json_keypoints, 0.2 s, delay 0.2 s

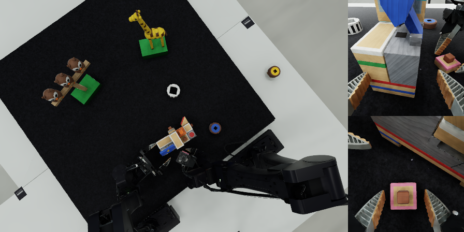R 154 -20 21, 43 29 -86, 50 -86 -4, 52. L 230 60 41, 12 -96 -26, -99 -12 1, 83. Camera 294 -49 833, 5 -3 -100, -57 -82 0
{"right": {"points": [102.2, -54.1, 124.2, 135.7, 11.1, 22.7, 171.6, -50.7, 20.1]}, "left": {"points": [216.3, 174.6, 72.1, 179.5, 53.2, 41.4, 281.3, 65.9, 40.7]}}

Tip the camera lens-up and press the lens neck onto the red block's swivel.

{"right": {"points": [102.2, -54.1, 124.2, 135.7, 11.2, 22.8, 171.7, -50.8, 20.1]}, "left": {"points": [218.6, 172.4, 74.0, 183.7, 50.5, 42.7, 286.0, 64.6, 44.2]}}
